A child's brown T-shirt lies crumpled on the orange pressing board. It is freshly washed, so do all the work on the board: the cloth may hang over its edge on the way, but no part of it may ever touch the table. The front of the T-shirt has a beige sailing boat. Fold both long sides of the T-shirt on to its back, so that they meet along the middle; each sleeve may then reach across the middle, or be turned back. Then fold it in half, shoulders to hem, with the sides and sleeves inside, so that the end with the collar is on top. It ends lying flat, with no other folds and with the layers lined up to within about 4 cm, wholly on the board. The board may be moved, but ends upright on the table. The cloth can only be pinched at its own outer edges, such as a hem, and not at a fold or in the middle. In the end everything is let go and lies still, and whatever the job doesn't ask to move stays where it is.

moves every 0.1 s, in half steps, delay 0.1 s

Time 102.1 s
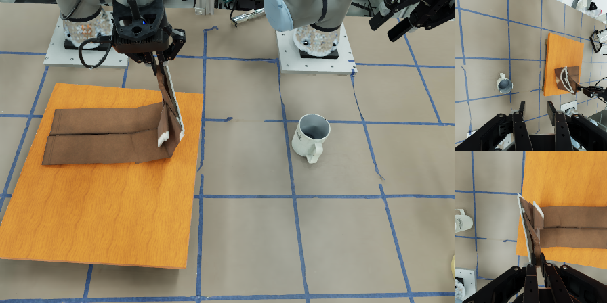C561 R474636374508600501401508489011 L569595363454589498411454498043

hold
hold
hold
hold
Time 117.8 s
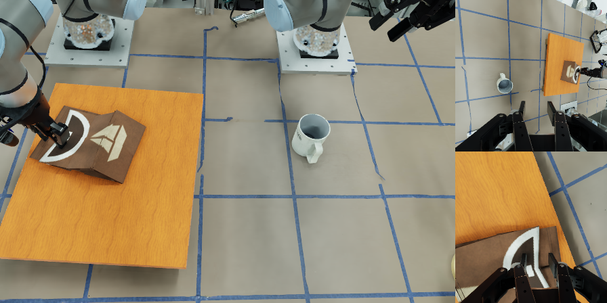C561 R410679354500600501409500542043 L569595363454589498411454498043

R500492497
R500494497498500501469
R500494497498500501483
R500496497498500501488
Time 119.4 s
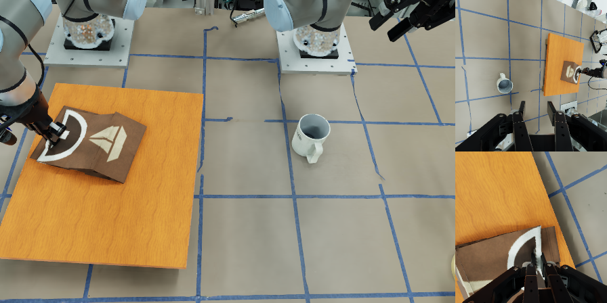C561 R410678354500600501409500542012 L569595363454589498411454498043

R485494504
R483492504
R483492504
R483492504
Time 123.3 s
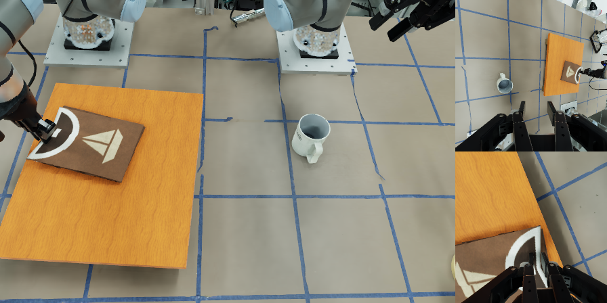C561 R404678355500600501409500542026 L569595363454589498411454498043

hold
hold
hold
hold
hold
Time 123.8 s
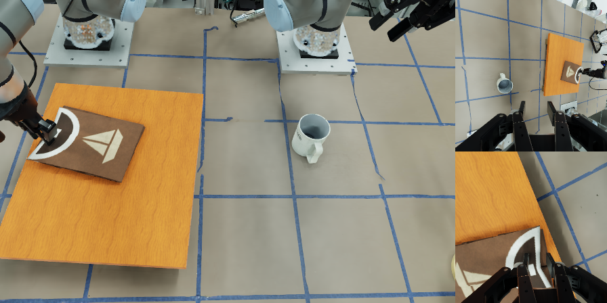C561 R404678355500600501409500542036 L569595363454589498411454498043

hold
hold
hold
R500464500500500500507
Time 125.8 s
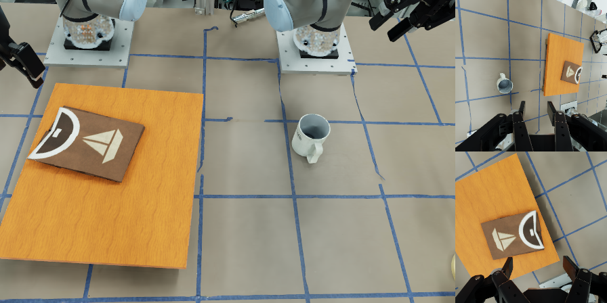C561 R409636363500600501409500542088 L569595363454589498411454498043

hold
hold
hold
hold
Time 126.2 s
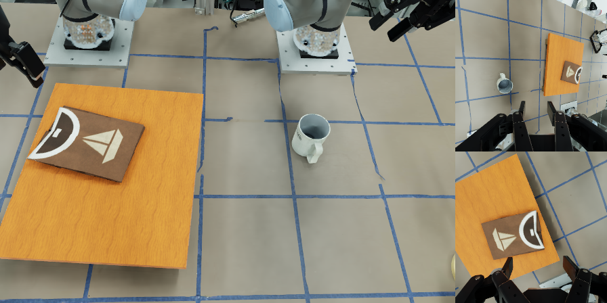C561 R409635363500600501409500542088 L569595363454589498411454498043

hold
hold
hold
hold
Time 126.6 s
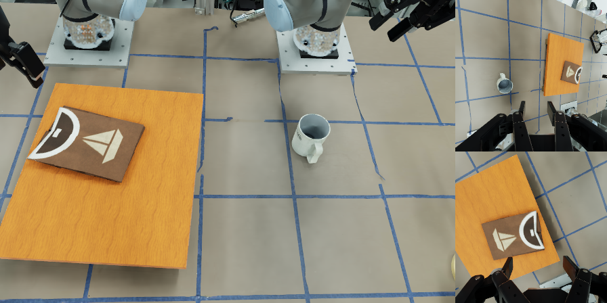C561 R409635363500600500409500542088 L569595363454589498411454498043

hold
hold
hold
hold
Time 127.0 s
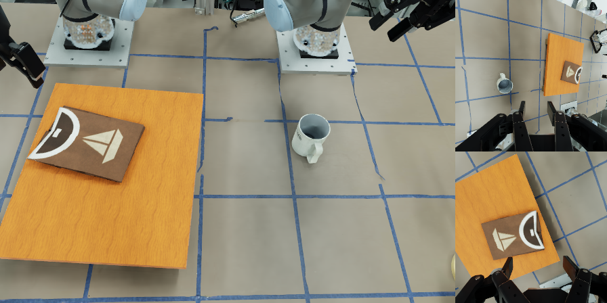C561 R409636363500600501409500542088 L569595363454589498411454498043

done
